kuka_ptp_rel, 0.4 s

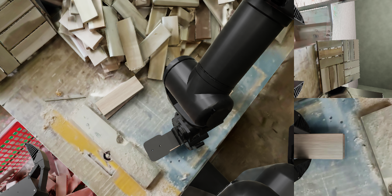R joints 47 -151 -45 -142 -126 46 -22, 221 -133 27, 1 0 -100, 97 -23 1, 47. L joints 2 8 9 -158 16 76 -4, 473 221 175, 95 -17 -25, -17 -99 0, 94. Camera 221 12 825, 18 -17 -97, -69 -73 0

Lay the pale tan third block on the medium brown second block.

R: PTP_REL {A1 -0.07, A2 0.08, A3 0.07, A4 0.10, A5 -0.10, A6 0.11, A7 0.41}
R: GRIP(60.4)
